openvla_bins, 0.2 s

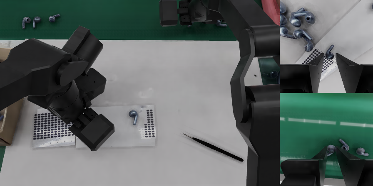R 137 -198 752, -3 -5 100, 100 -7 3, 15. L -136 62 626, 0 42 91, 75 60 -28, 27. Camera 630, 0 -42 -91

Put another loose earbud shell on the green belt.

128 129 130 128 128 128 30 128 128 128 128 128 128 50
